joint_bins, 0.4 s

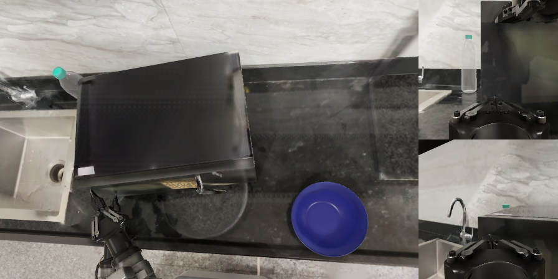R joints -2 73 -47 111 62 -13 51, 530 226 212, 79 61 0, 61 -79 -1, 0. L joints 74 -65 -15 -126 -22 14 -33, 529 232 77, 100 10 -1, 10 -100 1, 0. Camera 476 -193 885, 27 18 -95, 5 -98 -17

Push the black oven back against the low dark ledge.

128 130 127 126 126 129 129 0 128 128 128 128 128 128 128 0
